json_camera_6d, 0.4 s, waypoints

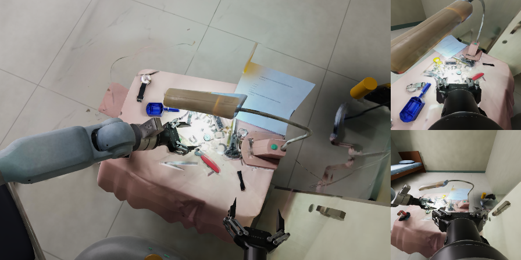R 151 179 693, 19 -64 75, 97 24 -4, 104. L -8 21 938, 66 0 75, 31 91 -27, 74. Camera 949, 0 -27 -96
{"right": {"position": [0.151, 0.179, 0.693], "rotation": [0.149, -0.734, -0.663, 0.971, 0.236, -0.042], "gripper": 0.104}, "left": {"position": [-0.008, 0.021, 0.938], "rotation": [0.687, -0.412, -0.599, 0.311, 0.911, -0.270], "gripper": 0.074}}

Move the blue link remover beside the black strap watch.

{"right": {"position": [0.151, 0.179, 0.693], "rotation": [0.149, -0.734, -0.663, 0.971, 0.236, -0.042], "gripper": 0.104}, "left": {"position": [-0.091, 0.014, 0.927], "rotation": [0.875, -0.248, -0.415, 0.155, 0.957, -0.244], "gripper": 0.074}}
